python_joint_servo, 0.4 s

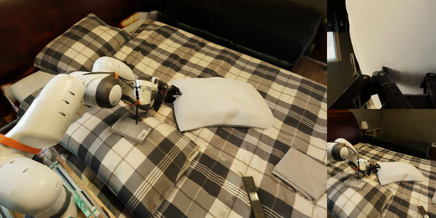R joints 21 74 -6 -69 -98 130 51, 808 73 354, 70 -62 -36, -27 24 -93, 43. Camera 117 -393 1230, 48 42 -77, 66 -75 0
arm.servo_j([0.360, 1.284, -0.110, -1.201, -1.713, 2.272, 0.887])
arm.gripper.move(0.043)

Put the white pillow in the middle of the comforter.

arm.servo_j([0.365, 1.287, -0.113, -1.191, -1.706, 2.263, 0.872])
arm.gripper.move(0.003)
